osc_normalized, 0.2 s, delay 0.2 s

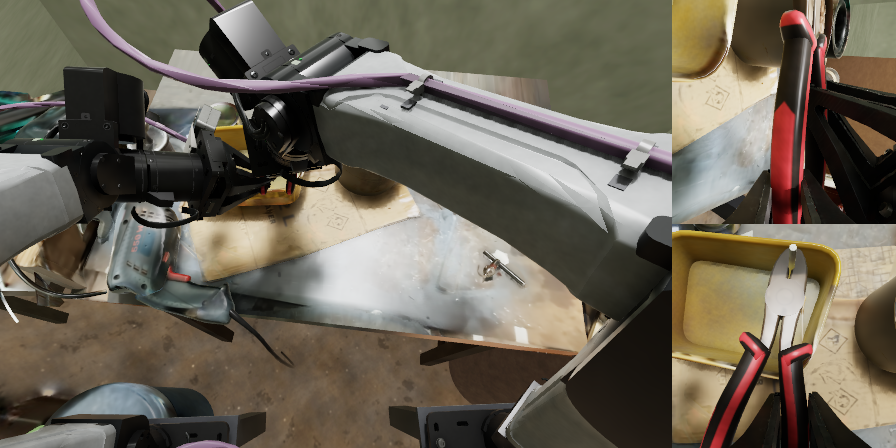R 366 46 173, 49 12 -86, 20 -98 -2, 14. L 324 80 170, 28 -81 -51, 13 -49 86, 12. Camera 61 2 573, 43 -4 -90, -4 -100 2

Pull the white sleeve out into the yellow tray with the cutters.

[0.011, 0.041, -0.092, 0.004, 0.059, 0.012, 1.00, 0.013, 0.043, -0.076, 0.005, 0.058, 0.007, 1.00]
